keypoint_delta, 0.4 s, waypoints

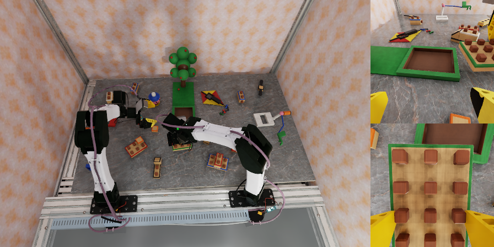R -17 875 446, -11 93 36, 98 4 20, 77. L -161 867 587, 94 29 16, 16 0 -99, 93. Camera 956, 0 85 52, 100 0 0

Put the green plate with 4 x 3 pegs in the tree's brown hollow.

R497489653563506518483500480
